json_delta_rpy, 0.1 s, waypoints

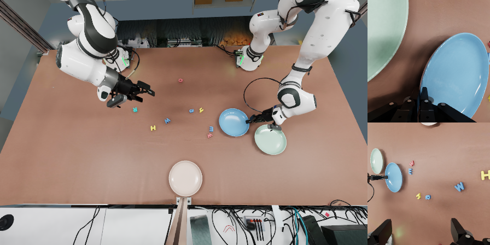R 470 -161 314, -2 60 -80, 2 -80 -60, 89. L 496 441 24, 1 -59 -81, 2 -81 59, 6. Camera 828 32 935, -34 -3 -94, 0 100 -3

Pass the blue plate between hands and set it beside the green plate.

{"right": {"position": {"x": 1.2, "y": 1.1, "z": 1.4}, "rotation": {"roll": 0.1, "pitch": -0.2, "yaw": -0.3}}, "left": {"rotation": {"roll": 0.2, "pitch": 0.1, "yaw": 0.0}, "grip": 0.01}}
